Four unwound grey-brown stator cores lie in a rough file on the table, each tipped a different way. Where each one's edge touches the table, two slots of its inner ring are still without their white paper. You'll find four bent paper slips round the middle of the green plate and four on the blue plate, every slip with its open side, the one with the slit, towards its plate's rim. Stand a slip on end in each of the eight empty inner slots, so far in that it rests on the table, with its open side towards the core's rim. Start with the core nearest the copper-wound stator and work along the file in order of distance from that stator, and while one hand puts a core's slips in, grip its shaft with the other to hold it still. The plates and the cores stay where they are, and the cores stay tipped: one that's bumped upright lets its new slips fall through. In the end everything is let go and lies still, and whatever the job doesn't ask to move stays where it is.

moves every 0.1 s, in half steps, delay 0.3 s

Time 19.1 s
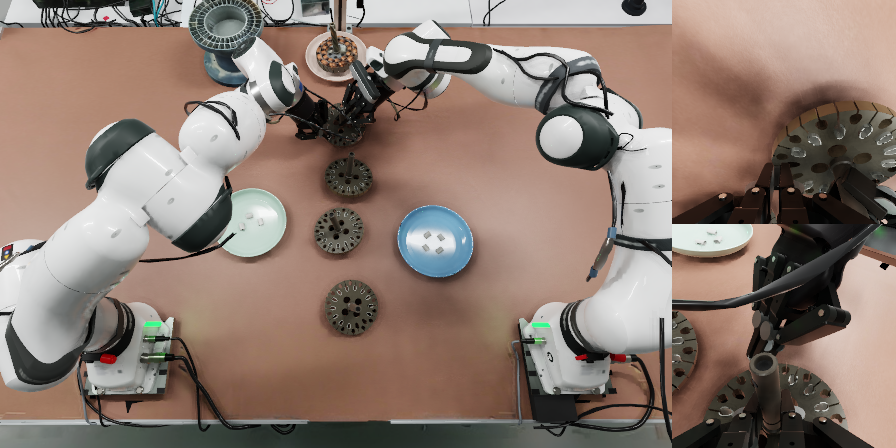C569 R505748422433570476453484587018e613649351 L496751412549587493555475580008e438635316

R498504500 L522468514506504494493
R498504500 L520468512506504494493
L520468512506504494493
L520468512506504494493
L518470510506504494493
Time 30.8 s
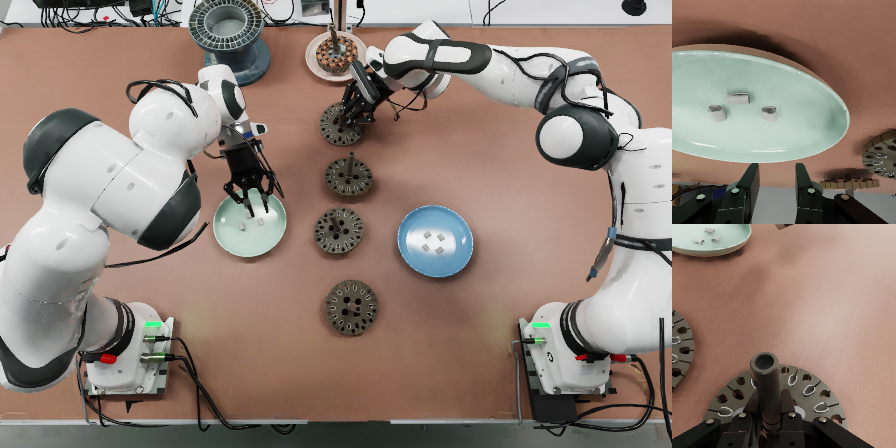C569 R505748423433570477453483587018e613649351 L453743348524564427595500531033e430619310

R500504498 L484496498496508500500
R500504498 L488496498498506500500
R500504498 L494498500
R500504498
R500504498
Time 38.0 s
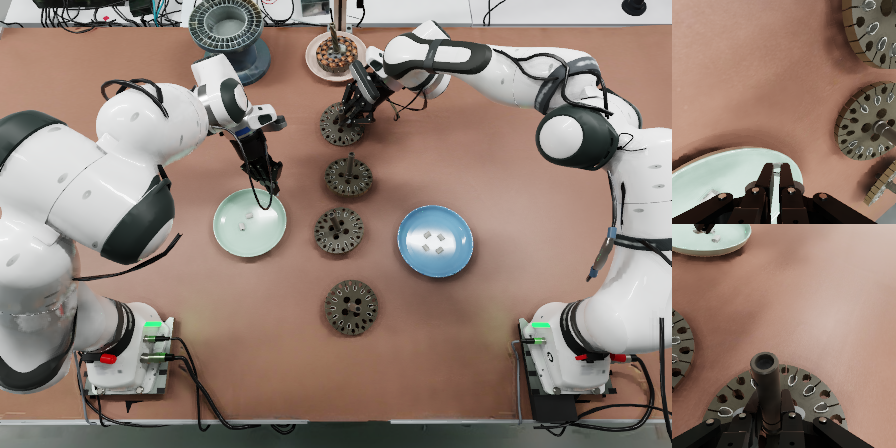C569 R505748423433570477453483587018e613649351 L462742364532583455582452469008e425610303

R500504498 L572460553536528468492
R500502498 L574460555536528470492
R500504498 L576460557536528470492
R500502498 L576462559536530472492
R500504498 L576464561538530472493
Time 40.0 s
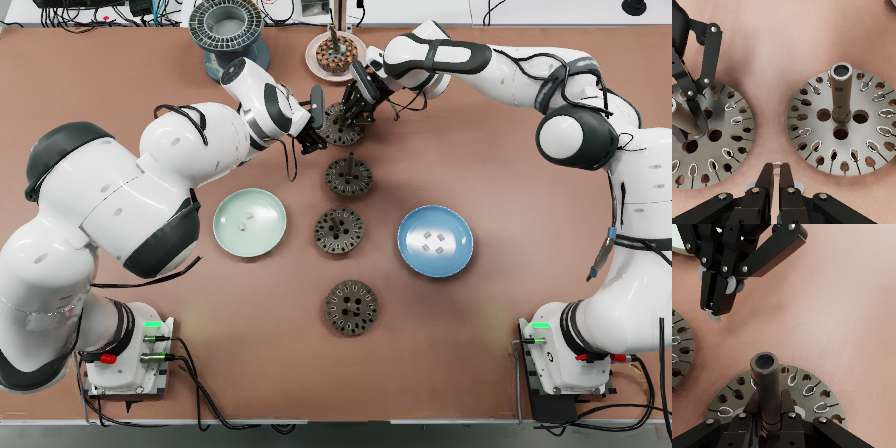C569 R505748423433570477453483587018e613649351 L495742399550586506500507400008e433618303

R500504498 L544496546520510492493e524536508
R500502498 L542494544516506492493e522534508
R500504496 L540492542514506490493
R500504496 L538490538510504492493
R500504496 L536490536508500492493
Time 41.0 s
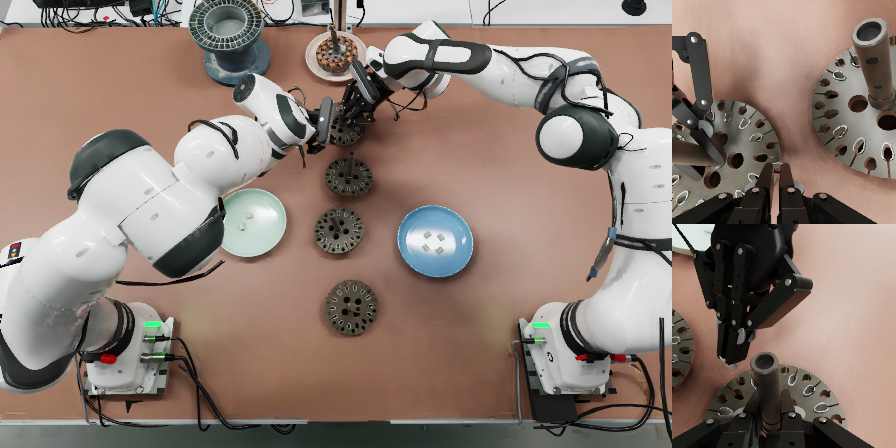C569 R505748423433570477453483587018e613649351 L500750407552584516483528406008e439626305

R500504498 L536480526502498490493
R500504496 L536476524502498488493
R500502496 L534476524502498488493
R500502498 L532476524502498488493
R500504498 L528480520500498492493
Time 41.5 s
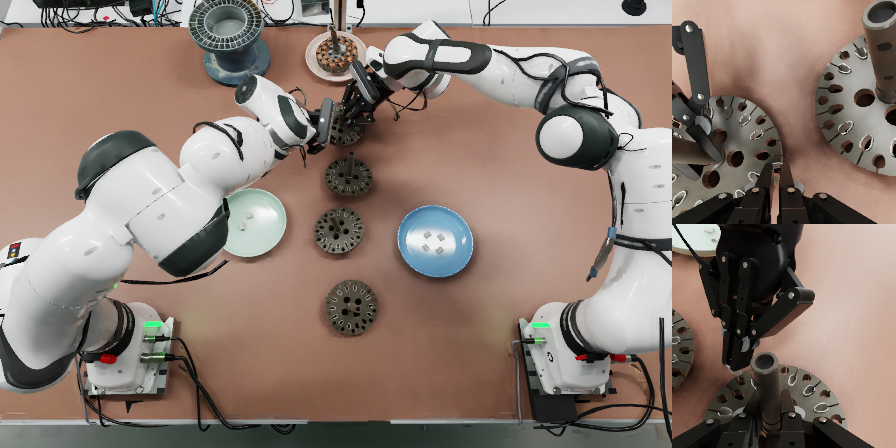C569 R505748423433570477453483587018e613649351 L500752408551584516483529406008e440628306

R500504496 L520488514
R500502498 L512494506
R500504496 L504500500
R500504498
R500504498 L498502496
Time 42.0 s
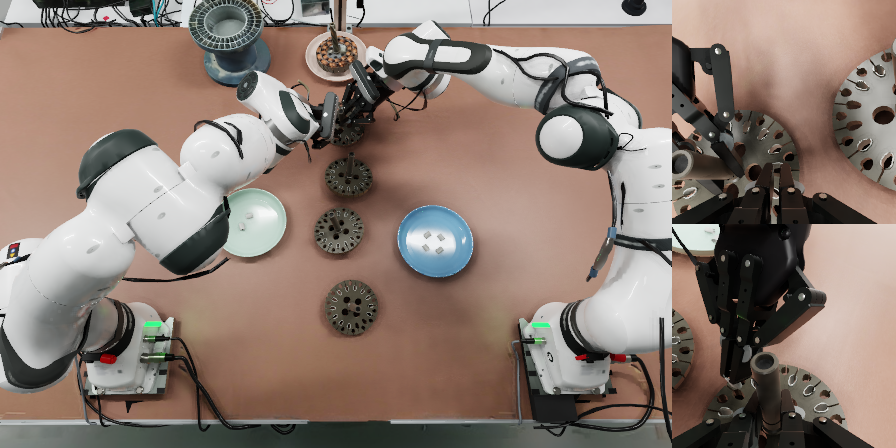C569 R505748423433570477453483587018e613649351 L504748411555582518484531406008e440629307

R500502498
R500502498
R500504496
R500504496
R500504496
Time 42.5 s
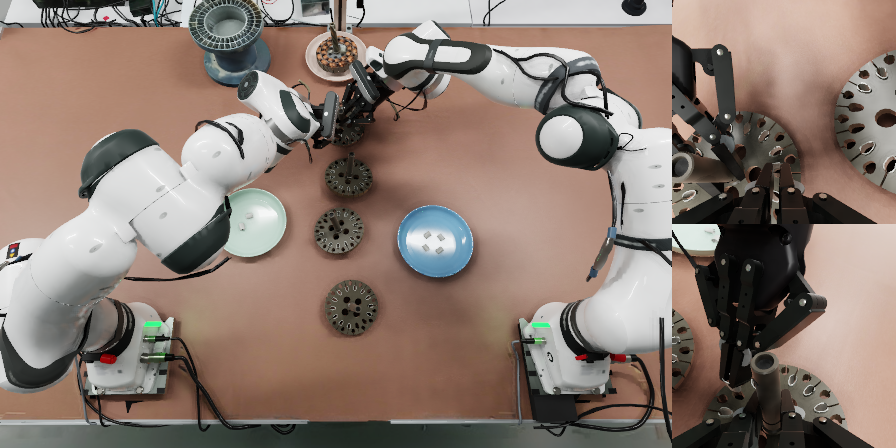C569 R505748423433570477453483587018e613649351 L504749411555581517485530406008e440630307

R500504498
R500504496
R500504496
R500504498
R500504496
R500504496
R500504496
R500504496
R500504496
R500504496 L496500498
R500504496 L496500498
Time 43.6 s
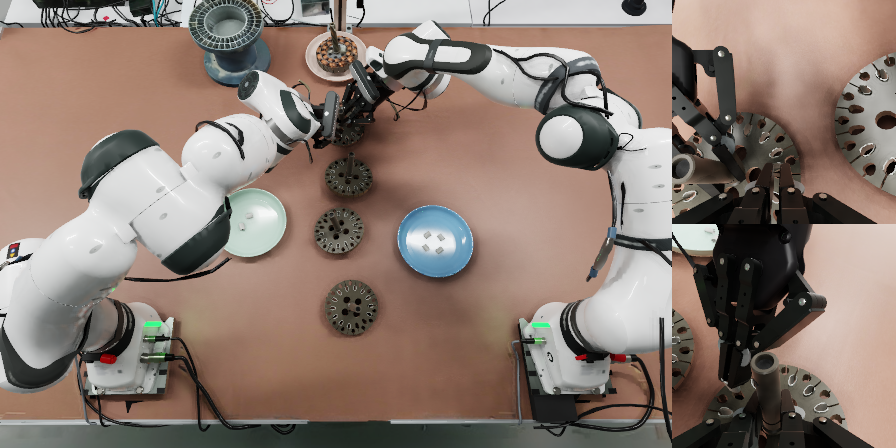C569 R505748423433570477453483587018e613649351 L504749411555582518485530406008e440630307

R500502496 L496508498
R500504496 L494516500
R500504496 L496520500
R500504496 L496522502
R500502496 L498520502
R500504496 L502518504
R500504496 L504514506
R500504496 L506510506
R500504496 L506508506
R500504496 L508508508
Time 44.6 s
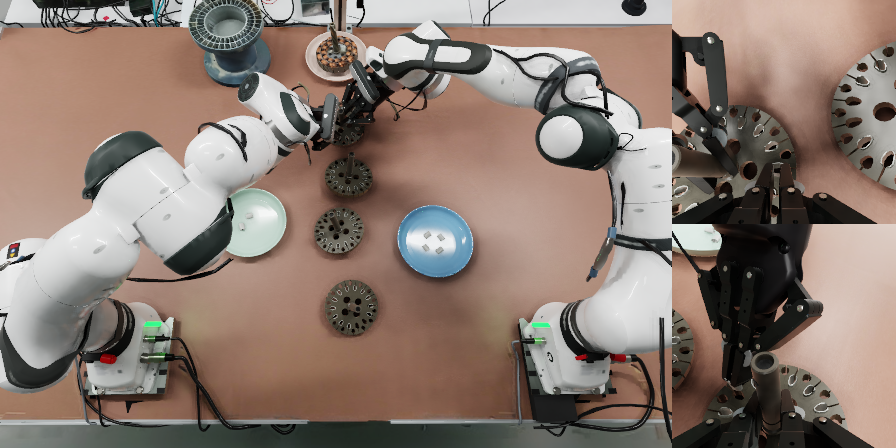C569 R505748423433570477453483587018e613649351 L503751411554582517485530406008e441631307

R500504496 L508508508
R500502496 L508508508
R500504496 L508506508
R500504496 L506504510
R500504496 L504502508
R500504496 L502500506
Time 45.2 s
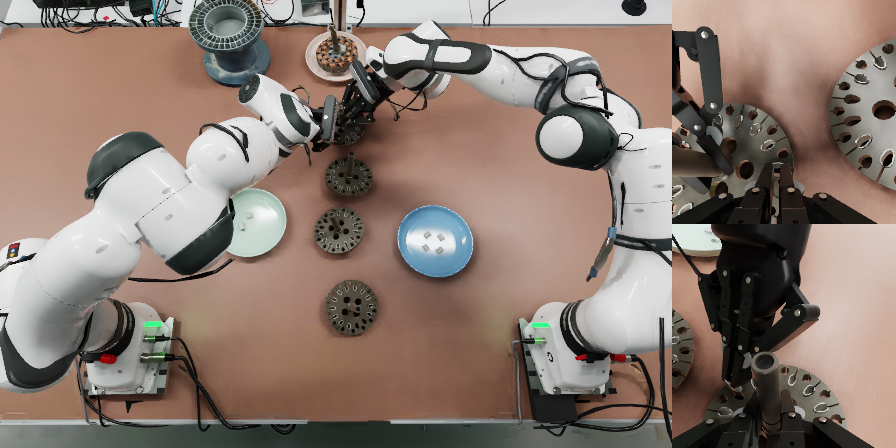C569 R505748423433570477453483587018e613649351 L503752411554582517485529405008e441631307

R500504496
R500504496 L500502500
R500504496 L498504498
R500504496 L498504498
R500504496 L498504498
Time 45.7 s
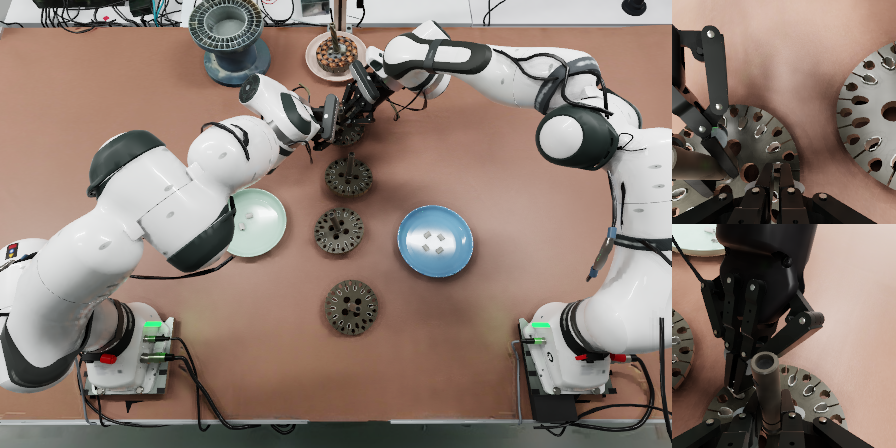C569 R505748423433570477453483587018e613649351 L504753412555582517485530406008e441632309

R500504496 L498504500
R500504496 L498506500
R500504496 L498508500
R500504496 L498506500
R500504496 L498504500
R500504496
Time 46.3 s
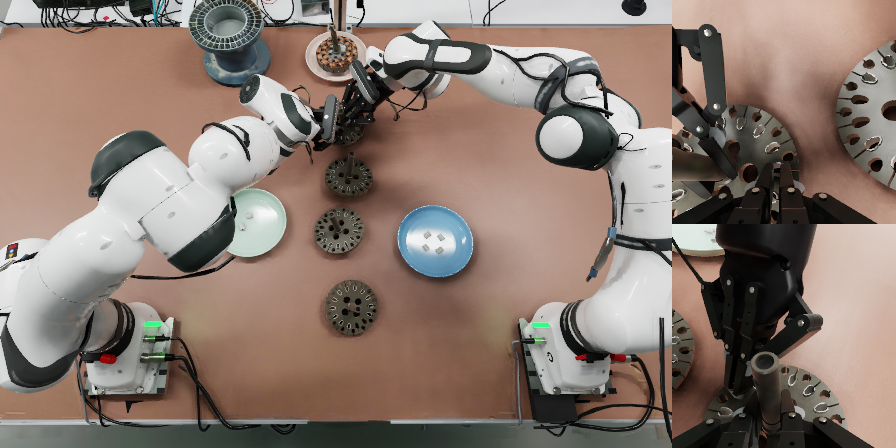C569 R505748423433570477453483587018e613649351 L504753412555582517485530406008e441633309

R500504496
R500504496
R500502496
R500504496
R500504496
R500502496 L498502500500500500514
R500504496 L498502500500500500513
R502504496 L498502500500500500513
R502502496
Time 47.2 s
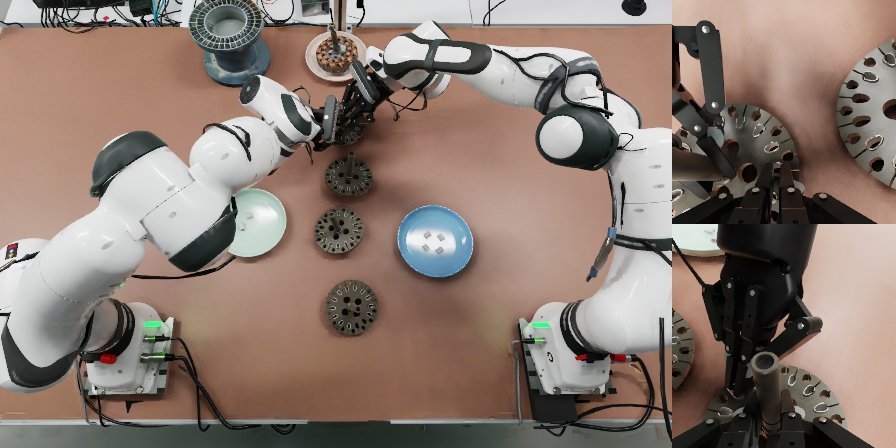C569 R505748423433570477453483587018e613649351 L504754412555582517485530406008e441633309

R502502496
R502504496
R502504496
R502504496
R502502496
R502502496
R502504496
R502504496
R502504496
R502504496
R502504496
R502504496
R502504496
R502504496
R502504496
R502502496 L496488492
R502502496 L494476488
R502504496 L490460482
R502504496 L488446476
R502504496500498498514 L482428464
R502502496500498498512 L478414452
R502504496500498498524 L472402434494494498513
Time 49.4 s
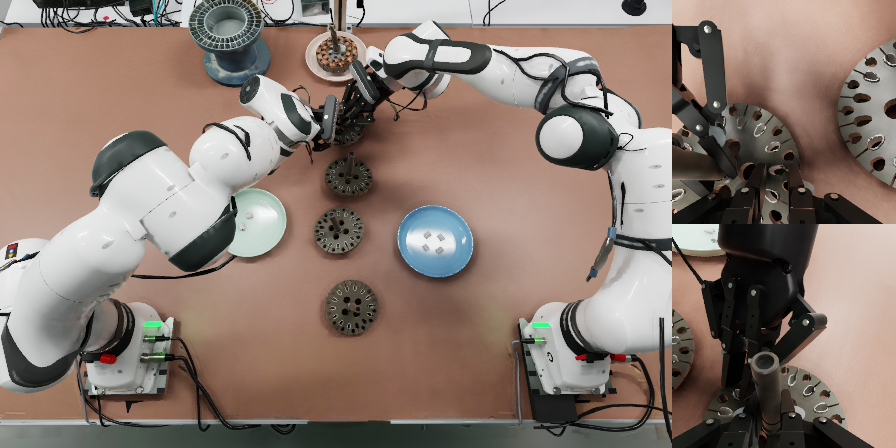C569 R505748423433570477453483587018e613649351 L504753413555581518485530406021e441632309

R500502496498498498516 L469398420490488496513
R500494496498498498511 L469418426490488496512e456410440
R508476502500498498508 L469420418484480494514e450410436
R518464504498500498508 L467424412480472492513
R520464500498500498508 L473436424482474492513
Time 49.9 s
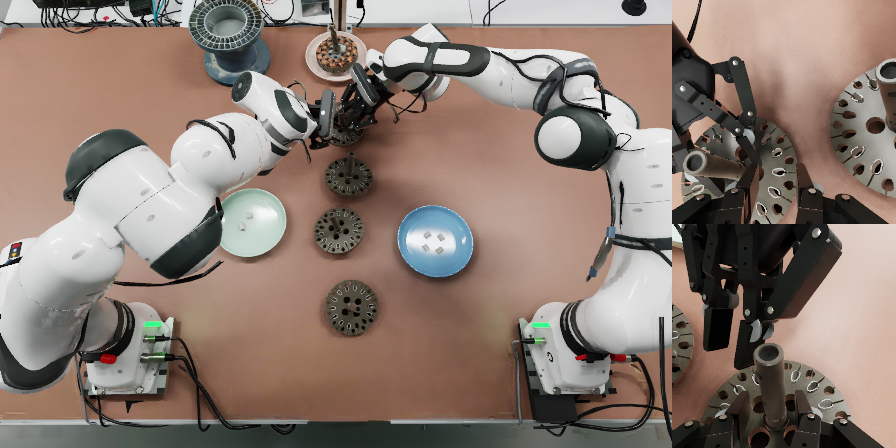C569 R505750422433571477453483587041e613650351 L503742408557580520489531406034e438624304

R534456498 L477438416478468488506
R544448496 L479438412476462484500
R560438484496498494500 L483444412472456480500
R572432471498498490500 L487450408472454478500
R580434447504498478486 L493466414470454476500
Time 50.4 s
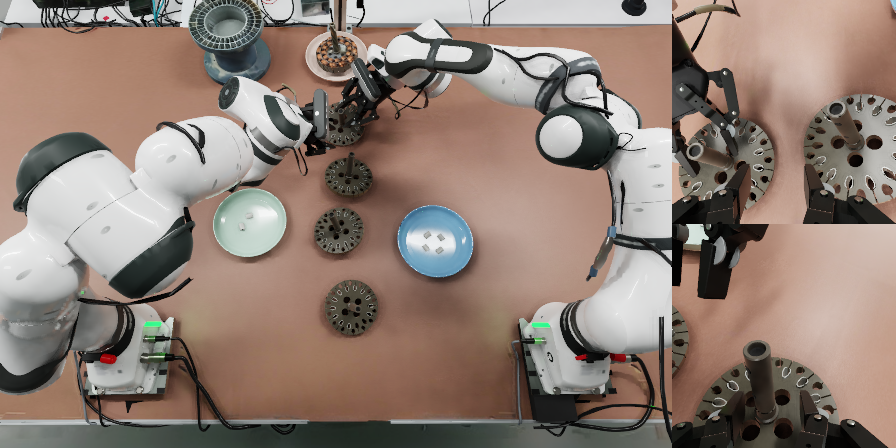C569 R506747425432571479454481587049e614648351 L500733399557579522503524403049e432613296

R587436427508498468486 L497478420468454476500
R589442409512500460483 L502494432470456476500
R595450399516504454500 L506504442470458478500e490488474
R591462411514506458500 L506506454476468482500e496492478
R597470409514506456500 L510512464478472486500
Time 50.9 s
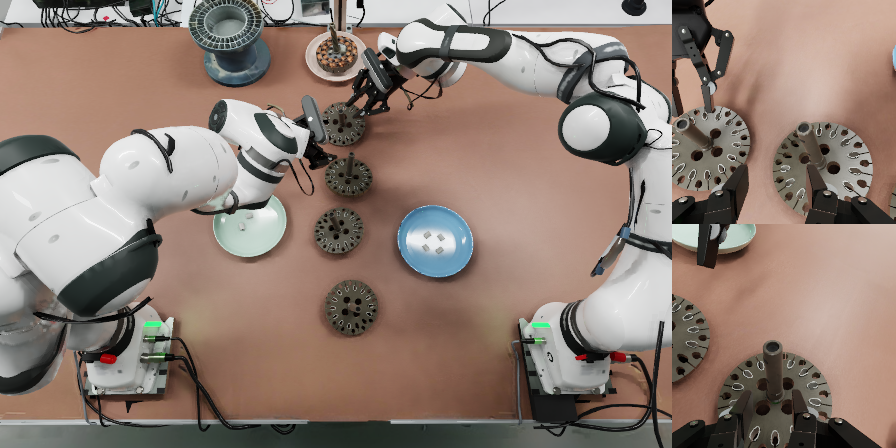C569 R514738424436575481452481585036e618637348 L500729387560575527532508406051e426607290

R599472409516508456500 L512518474480474486500
R593476419514508460500 L510522482482476488500
R591474415516510460500 L514532484484478490500
R593472411518510458500 L520538488484480490500
R589474417516510462500 L524536490486484492500
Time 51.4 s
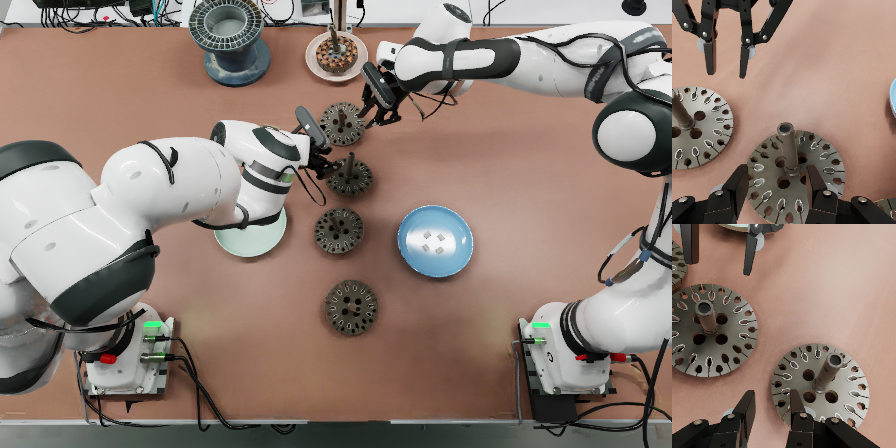C569 R523732411454588488447483583032e618618336 L502731382563572530549493413051e427606288

R591472413518510462500 L526534498490488494500
R593470409518512462500 L528530504494492496500
R589472419518512466500 L528524506496494496500
R589472413518512466500 L522516506496496496500
R589474411520512466500 L518508504496496496500
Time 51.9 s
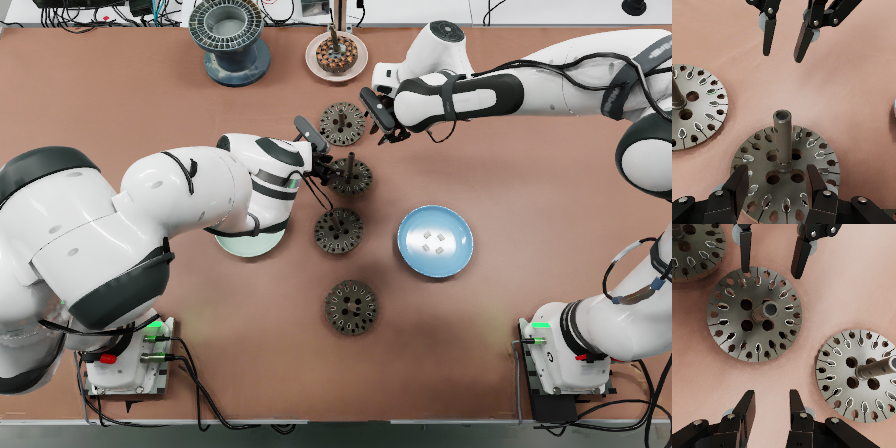C569 R531730397475597498443487581032e615606323 L503737380563571531556486418051e430609288

R585476419518512468500 L514502504496496496500
R585476415518512468500 L512498502496496496500
R587478411520510466500 L512496502494496496500
R585478421518512468500 L512496502494496496500
R585480417518512466500 L510498502
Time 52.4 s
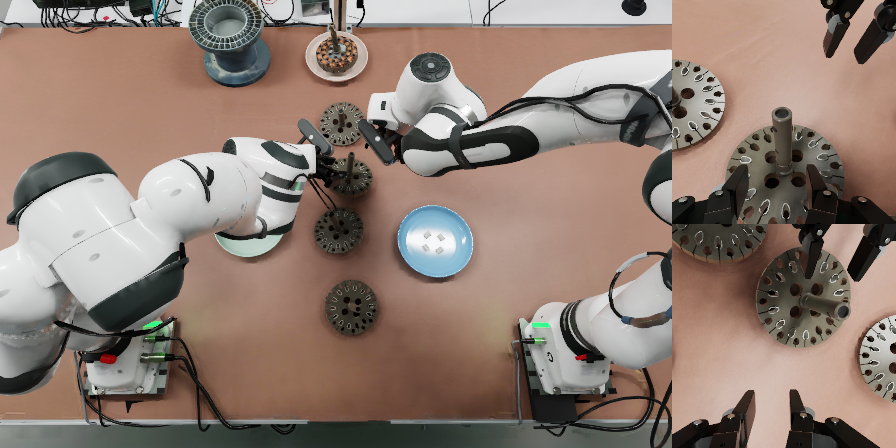C569 R539729383495599510442489581032e614598310 L505740380563571531556486419051e433612288

R587480415520512464500 L506500500
R581480429518512468500
R579484423520510468500
R581486421520510464500
R572486433518510470500
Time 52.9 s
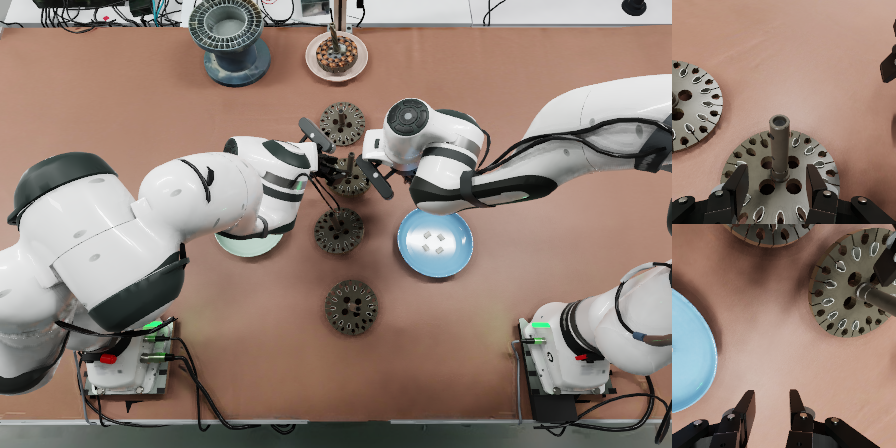C569 R546730369516597520441493580032e614595302 L506739380564570531558483420051e433612287

R571492429520510468500
R573496427524510464500
R566494444520510470500
R560506442520508468500
R558516446520508466500
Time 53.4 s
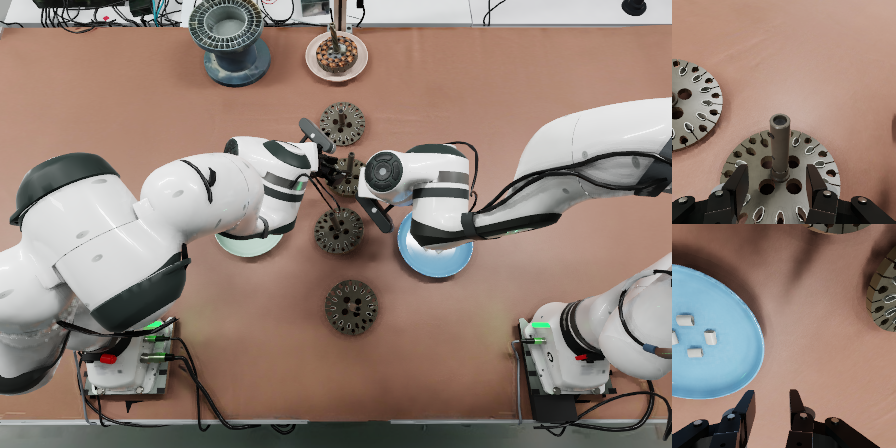C569 R553731356535589530440496580032e612594297 L506740380564571531558483420051e434613287

R552518460518510472500
R544526464518510472500
R538526474518508472500
R532520484516508476500
R526520488514508478500
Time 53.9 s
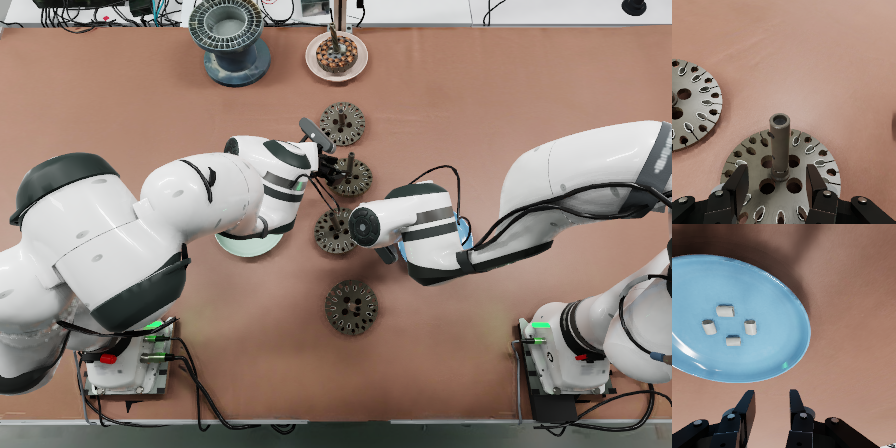C569 R560733344550577539440499580032e607596296 L506740380564571531557483420051e434613288

R524518494512508482500
R524514498512508484500
R522508500512508486500
R522506502510508490500
R522504504508506492500
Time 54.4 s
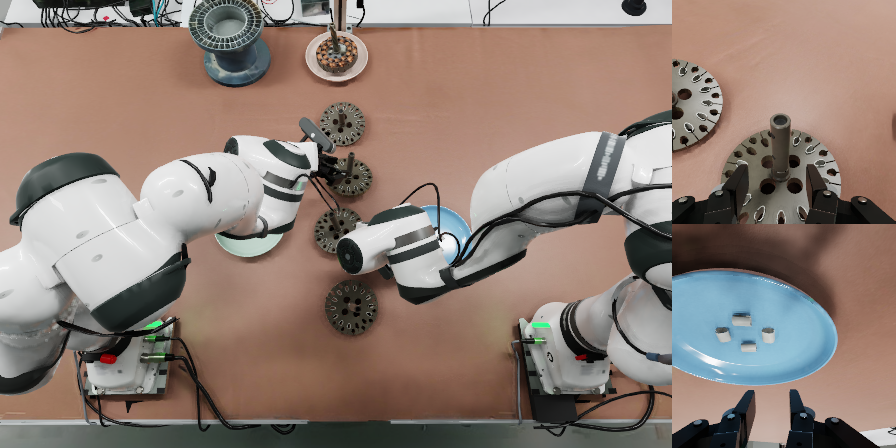C569 R562739340559568543441501581032e599601299 L506739380564571531557483420051e434613288

R522504504508506494500
R524504506508506496500
R522500506508506496500
R522494506508506496500
R520492506506506496500
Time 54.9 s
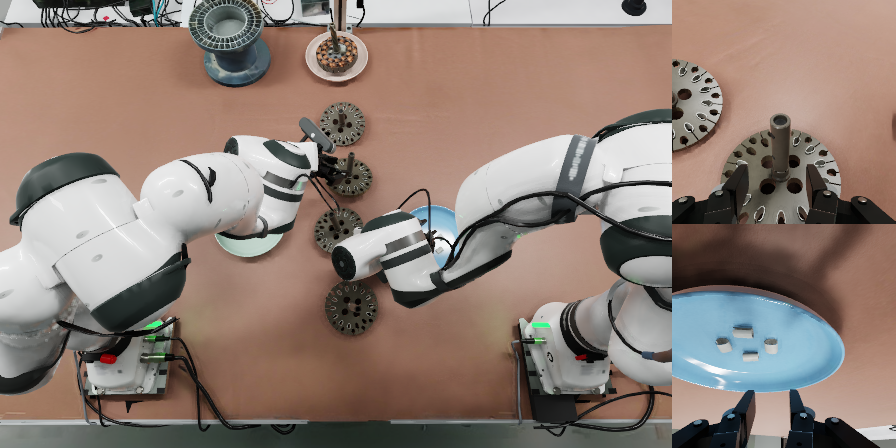C569 R563743339562565543441502581032e595604301 L506739380564571531557483420051e434613288

R520490506506506496500
R522488506506506496500
R522488506506506496500
R520490506506506498500
R516492504504504498500
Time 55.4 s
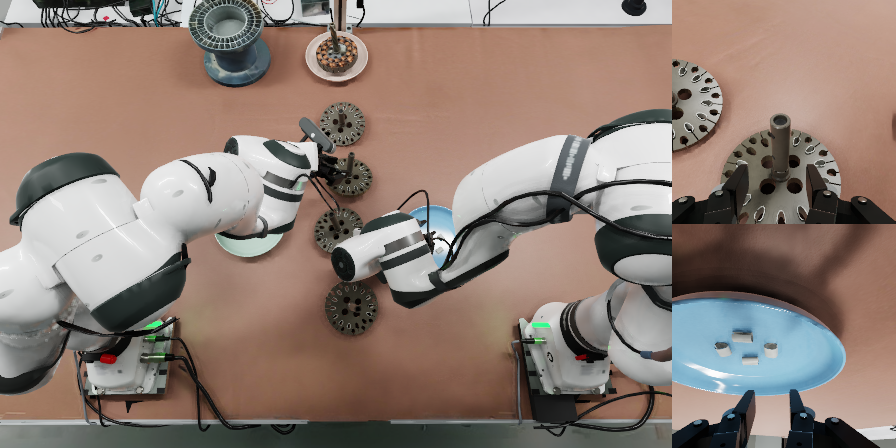C569 R563744339562565543442502581032e594605301 L506739380564571531557483420051e434613288

R512494500
R508496498
R506496496
R504496496
R504498496
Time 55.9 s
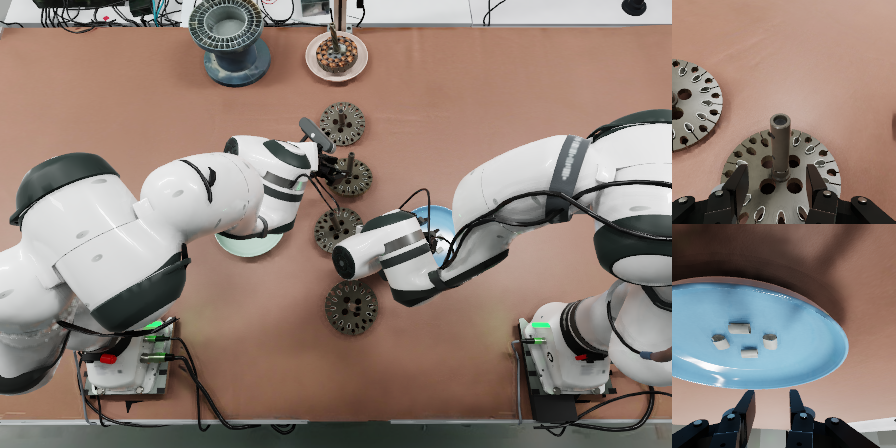C569 R565743341564563544444500583032e594605301 L506739380564571531557483420051e434613288

R504498496
R504496496
R504496498
R502496498
R500496498
R500496498
R500496498
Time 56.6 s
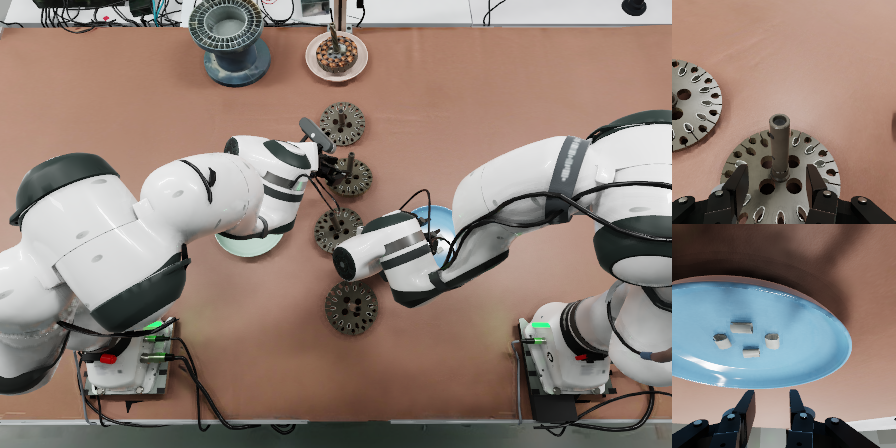C569 R565743340565562544443500582032e594605301 L506739380564571531557483420051e434613287

hold
hold
hold
hold
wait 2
R498522498 L506510502
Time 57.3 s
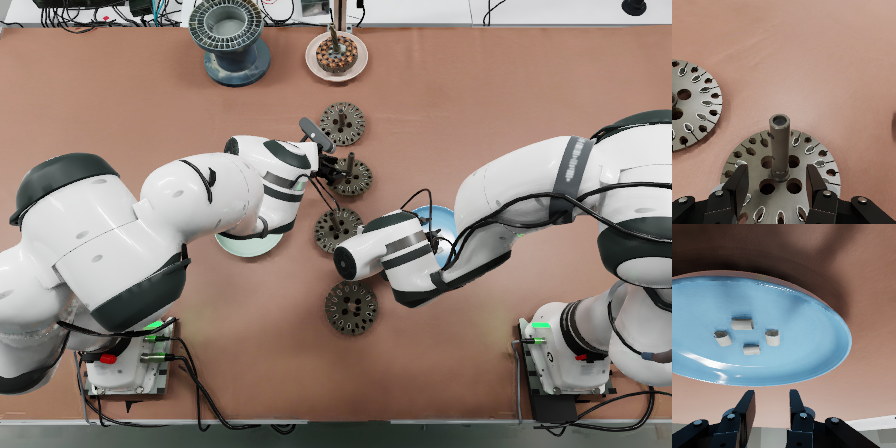C569 R565742340565563544444500583032e594605300 L506739380564571531557483420051e434613287

R498540496500496500500 L514518504502500500500
R498554498 L522528508
R498562502 L526536512
R496560506 L528540516
R494558512 L530542522504498502494
R490550516 L532542524504496502494
R486544518504496498500 L530538526504496500494
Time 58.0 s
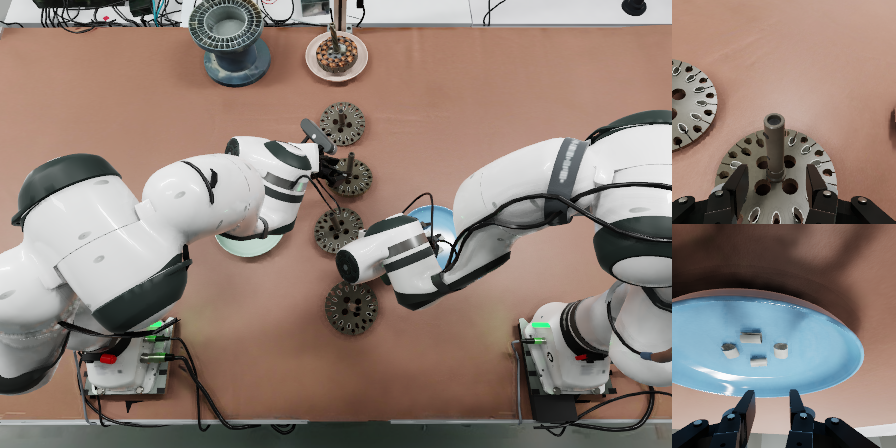C569 R566746338564564543444501583032e593606301 L507740380564571529556482419051e434613287

R482536520504496498500 L526532524
R480534520504496498500 L524530524502496498492
R480536520506496500500 L522528524502494498492
R482536520506496500493 L522526524502494498492
R484534520506496498493 L520526524502494498500
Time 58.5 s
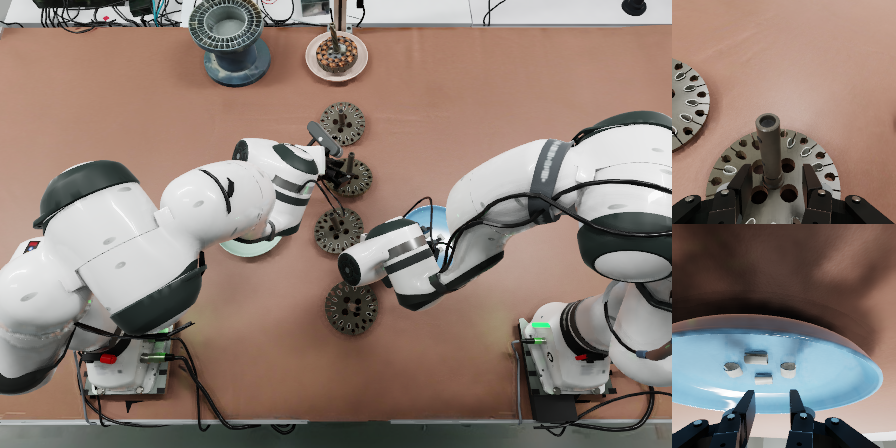C569 R568751337564564542444502583032e591608303 L510744380564572529556484419045e438617287

R484530518504496498493 L518524524502494498500
R482528518504496498500 L514522524502494498500
R482526520504494498500 L512520522502494498500
R482526520506494498500 L512518522
R482526520506494498500 L512518520
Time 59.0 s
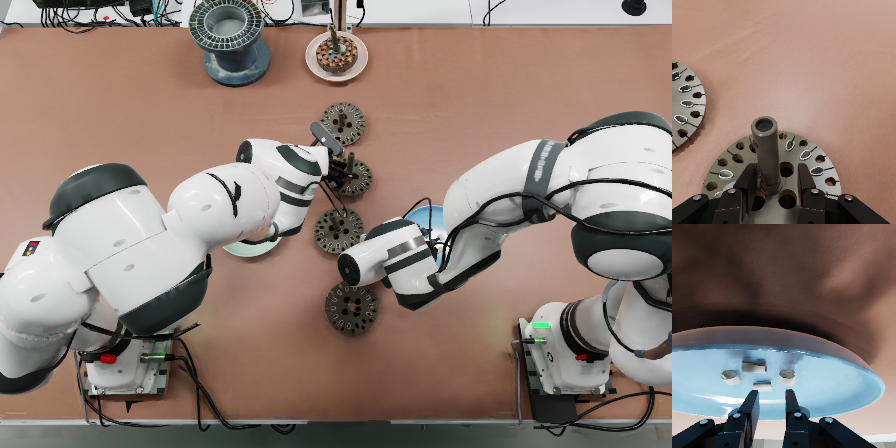C569 R567753337564564542445502583025e590609303 L512745381563572529556484419037e439619287

R486526514 L510518520
R490522510 L506514516
R490518510 L502508510
R494514508
R496510506 L498494500
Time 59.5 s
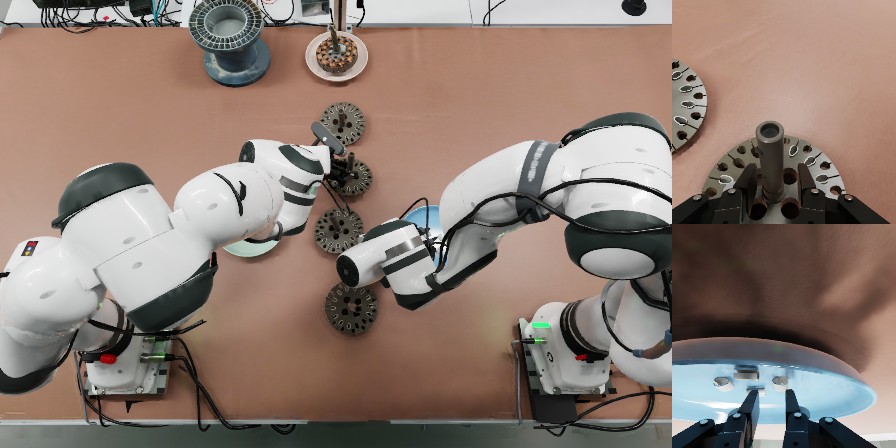C569 R566754338564564544443501582025e588611304 L513747383564571530557482420037e440621288

R500504504 L498490496
R500500502 L498492496
L498492494
L498492494
L498492494
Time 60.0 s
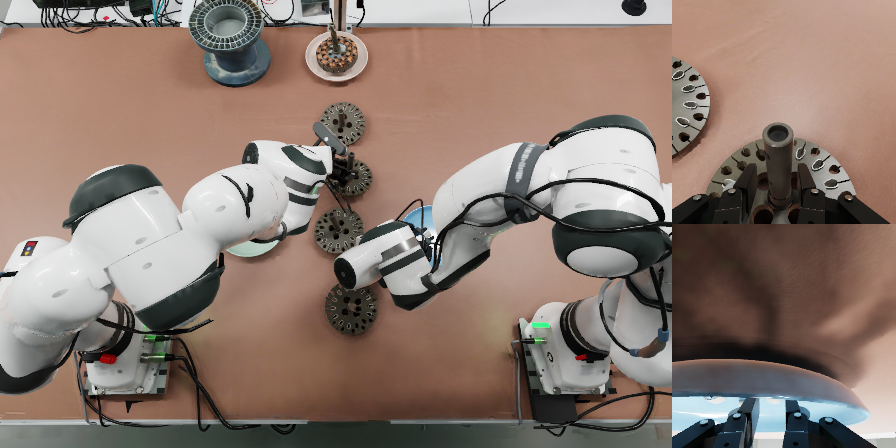C569 R565757339564563545442500582025e586613305 L513749384563571532558484420037e442623289

L498492494
L498492494
L498492494
L498494494
L496496494
L496500494
L494502494
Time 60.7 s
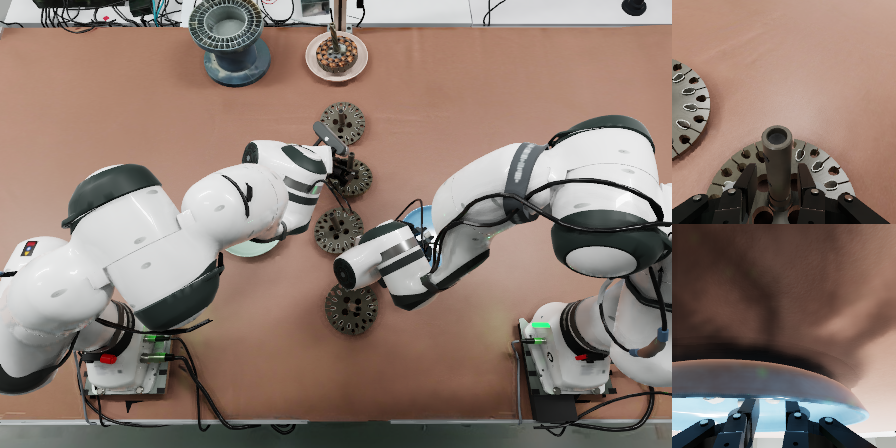C569 R565757340564562545442500582025e586613305 L514748384563571532558484420037e442622289

L496502494
L498502496
hold
hold
hold
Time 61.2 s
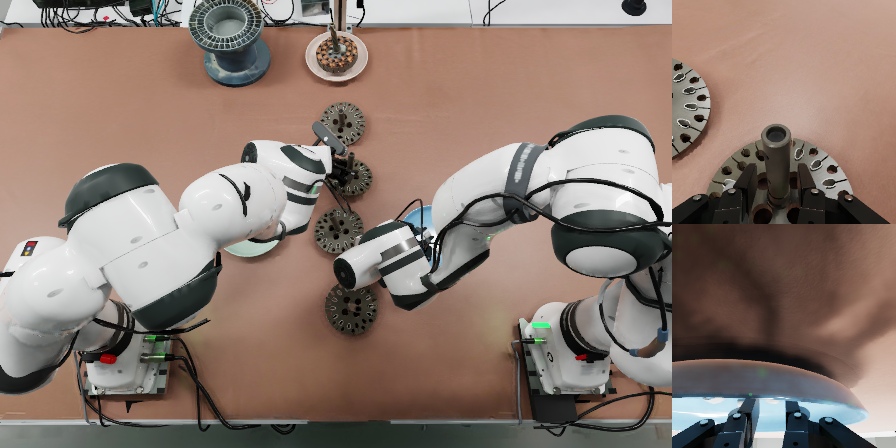C569 R565757340564562545442500582025e586613305 L513748384563571532558484420037e441622289

hold
R502500500498502500475 L500500500500502500464
R502500500498502500475 L500500500500502500464
R502500500498502500476 L500500500500502500465
R502500498498500500492 L500500500500500500482
R500500496498500500492 L500500500500500500483
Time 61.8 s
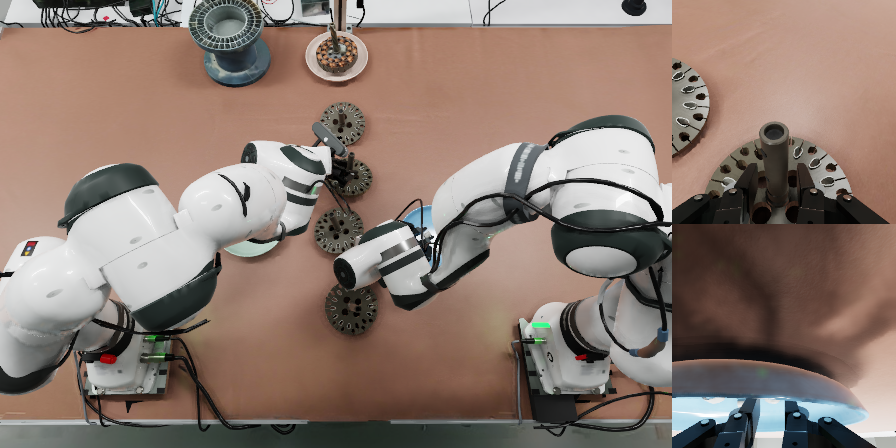C569 R565757340564562545442500582016e586613305 L513748383563571531558484420027e441622289

R500500496498500500492 L500500500500500500483
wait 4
R500480496 L500502500
R500462496 L500504500
R500436498498502506492 L500504500
R498410502496504514492 L500504500
R496392512494508528492 L500504500
R496384520492510540492 L500504500
R496386530490514548492 L500504500
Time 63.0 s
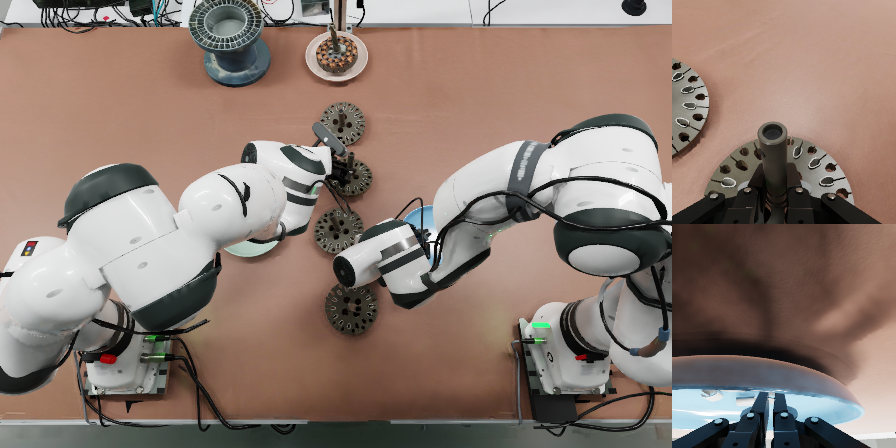C569 R564755340563564544443500582008e588612305 L513748383563571531558484420018e441622289

R498392534490514550492 L500504500
R494402538488516550492 L500504500
R488412540488516550492 L500504500
R480422544486516548492 L500504500
R474428550486518548492 L500504500
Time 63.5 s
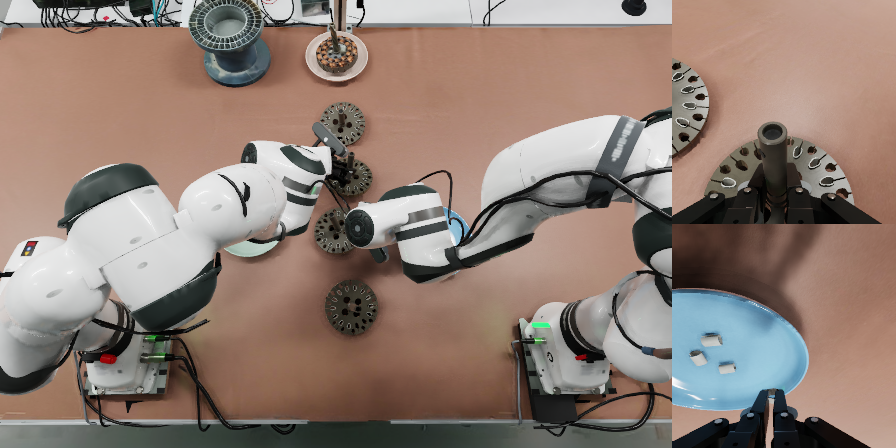C569 R558740347548581535451491587008e604599300 L513748383563571531558484420018e441622289

R470434556484518548492 L500504500
R466440558484520546492 L500504500
R462444562484520546492 L500504500
R456448564482520544492 L500504500
R450454568480520544492 L500504500
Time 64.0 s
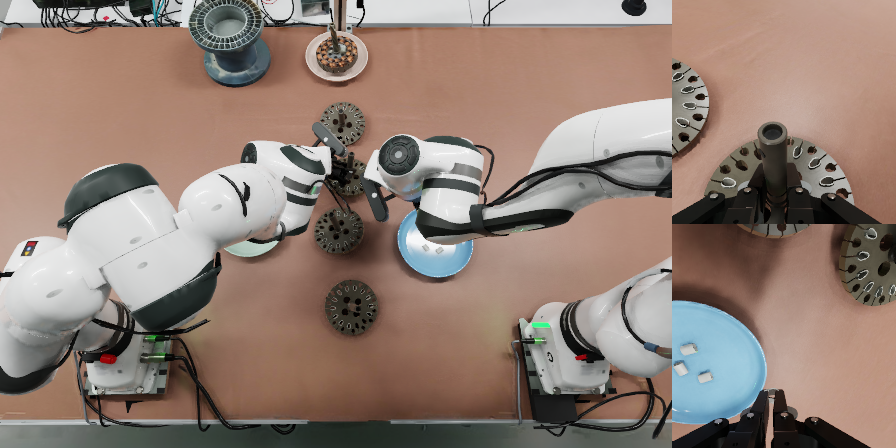C569 R552728357523595521466488593008e617592295 L513748383563571531558484420018e441622289

R443458572480520544492 L500504500
R439470574478520544492 L500504500
R433482576476520542492 L500504500
R427498577474520542492 L500504500
R421510581472520542492 L500504500
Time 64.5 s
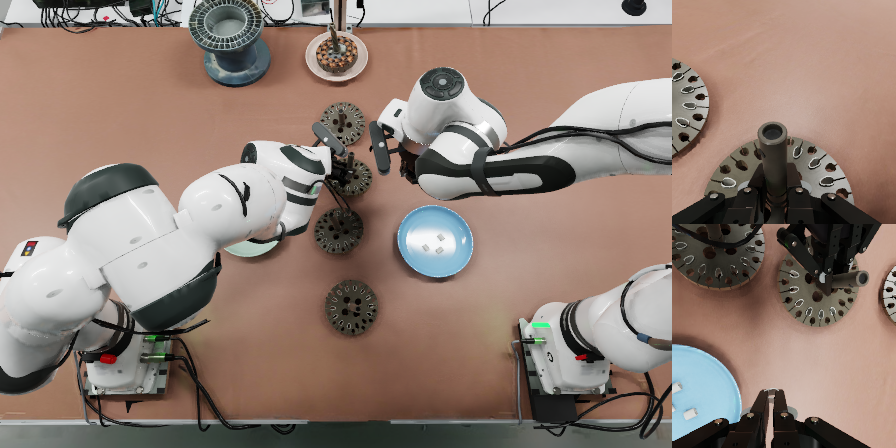C569 R544720369496600507483493598008e620592297 L513748383563571531558484420018e441622289

R417522579470518542492 L500504500
R413530577468518540492 L500504500
R430524555476510530492 L500504500
R428532547474510528492 L500504500
R424536543472510530492 L500504500
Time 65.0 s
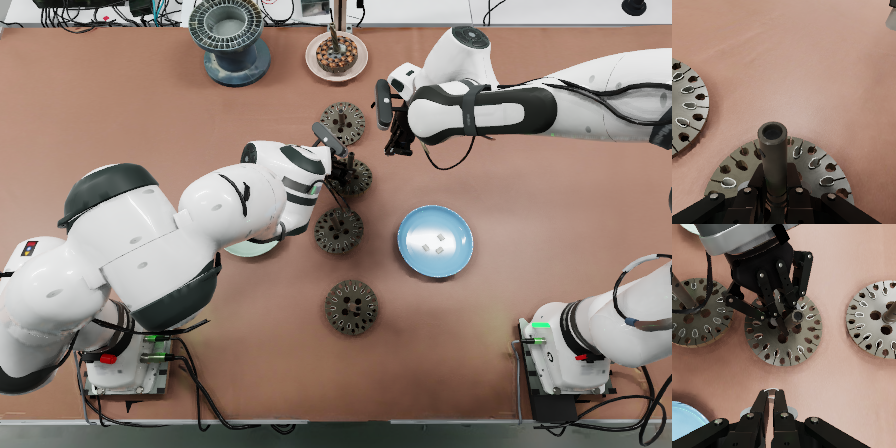C569 R535719383470595493497506600008e618596308 L513748383563571531558484420018e441622289

R434526532476508526492 L500504500
R436540534478506524492 L500504500
R434552532480506524492 L500504500
R440542524484504520492 L500504500
R442552518488500514492 L500504500
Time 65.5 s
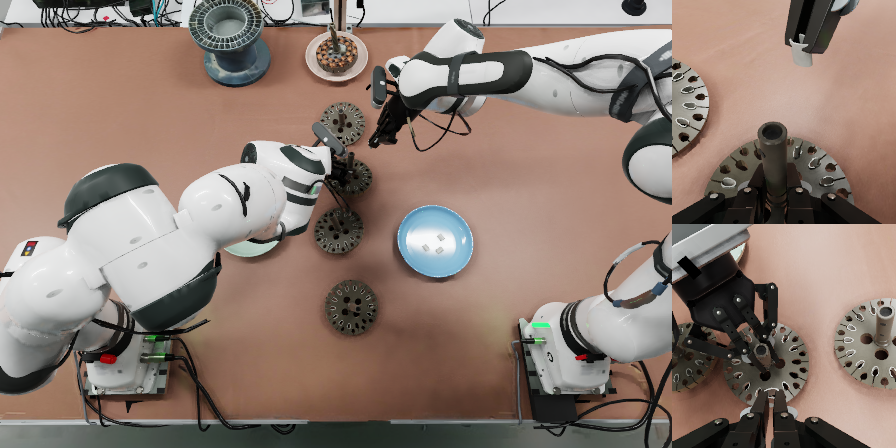C569 R526727392455588484504520598008e615605322 L513748383563571531558484420018e441622289

R448554514492500510492 L500504500
R450550508494498508492 L500504500
R456546504498498508492 L500504500
R460542500500498506492 L500504500
R464534498 L500504500
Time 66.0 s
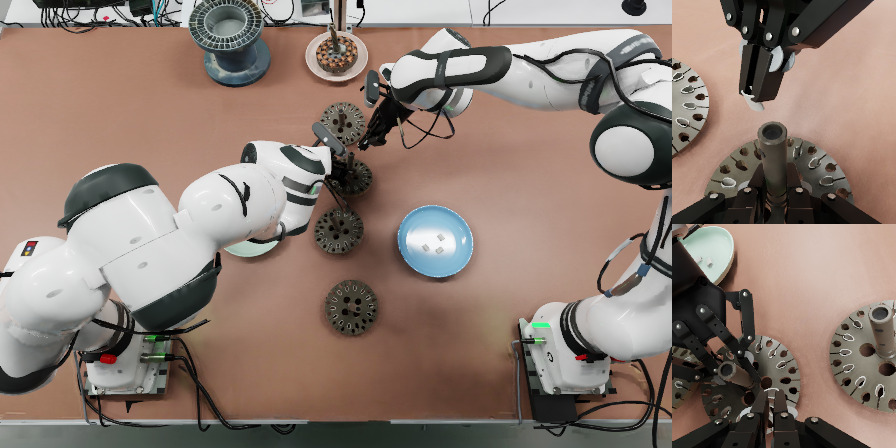C569 R519737395448583478505528596008e613615332 L513748383563571531558484420018e441622289

R468528496 L500504500
R470520498 L500504500
R472516496 L500504500
R472516494 L500504500
R474516494 L500504500
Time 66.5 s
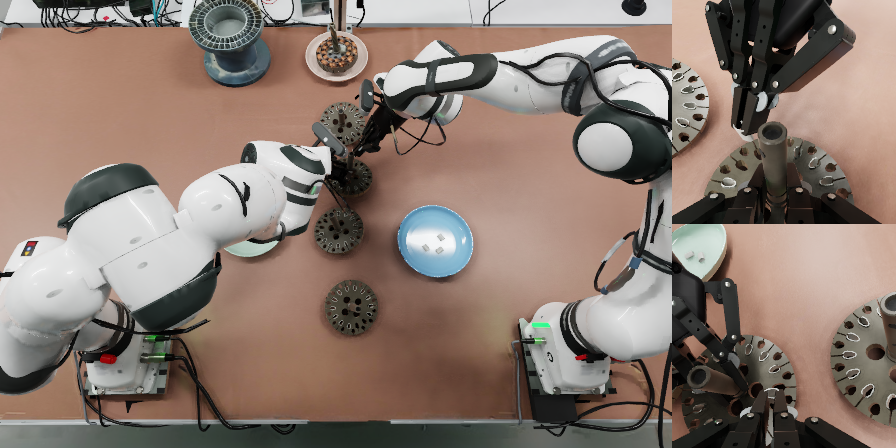C569 R517745395447582477504529596008e612621336 L513748383563571531558484420018e441622289

R474518492 L500504500
R474514494 L500504500
R476510496 L500504500
R476504496 L500504500
R476500498 L500504500
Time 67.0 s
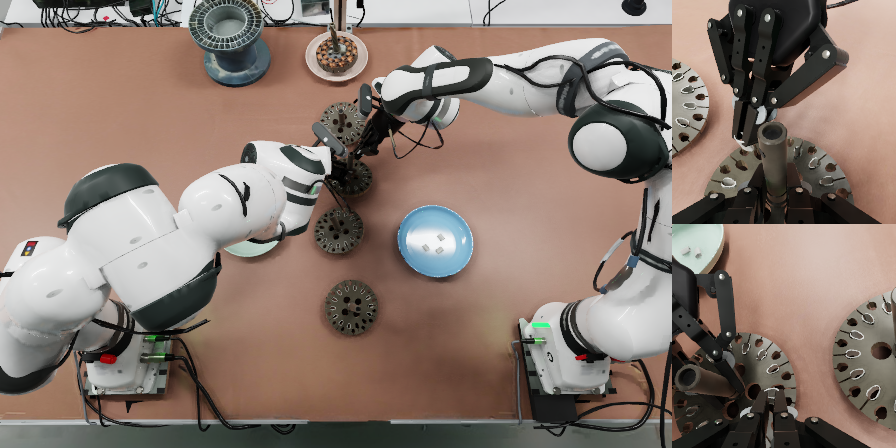C569 R516748394447582477504529596008e611622337 L513748383563571531558484420018e441622289

R476498498 L500504500
R476498498 L500504500
R480500498 L500504500
R486504500 L500504500
R496504502 L500504500
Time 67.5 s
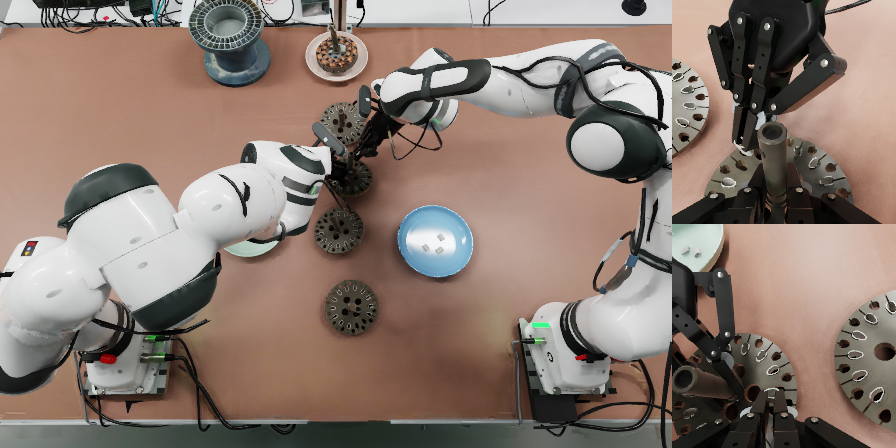C569 R515749394447582477504529596008e610623338 L513748383563571531558484420018e441622289

R502504504 L500504500
R506502504 L500504500
R506500502 L500504500
R504498500 L500504500
L500504500
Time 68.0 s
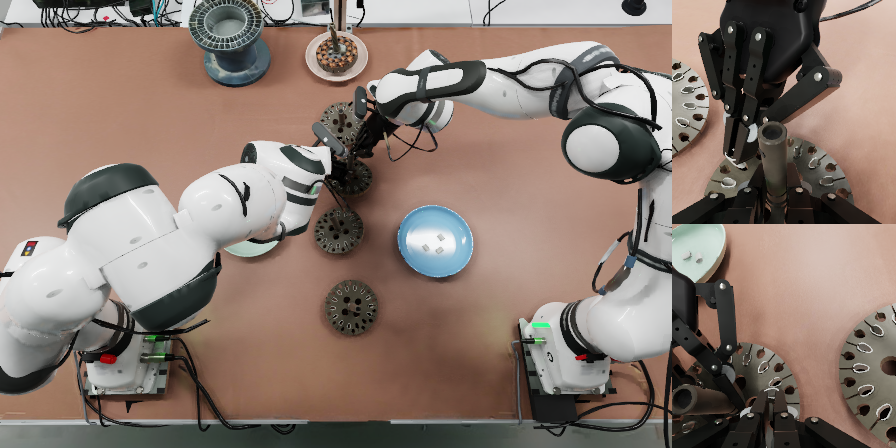C569 R512749394446581477503529596008e609624338 L513748383563571531558484420018e441622289

L500504500
L500504502
L500504500
L500504500
L500504500
L500504500
L500504500
L500504502
L500504502
L500504500
L500504500
L500504502
R504504500 L500504502
R506510502498502500492 L500504502
R506514500 L500504500
R504518498 L500504502
R500520496 L500504500
R500520494 L500504500
